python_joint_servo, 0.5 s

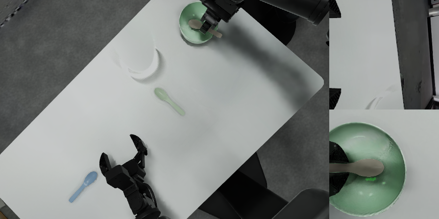R joints -45 -29 47 -55 -57 70 -11, 473 -310 64, 10 -4 -99, 20 -98 6, 15. L joints 29 10 -2 -112 6 23 -4, 367 217 112, 79 -14 -60, -15 -99 3, 105. Camera 306 51 880, 5 -4 -100, -67 -74 0
right.servo_j([-0.792, -0.509, 0.825, -0.964, -1.001, 1.226, -0.200])
right.gripper.move(0.015)
left.servo_j([0.511, 0.172, -0.033, -1.949, 0.109, 0.408, -0.061])
left.gripper.move(0.105)

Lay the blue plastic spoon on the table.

right.servo_j([-0.805, -0.501, 0.834, -0.944, -0.993, 1.231, -0.193])
right.gripper.move(0.033)
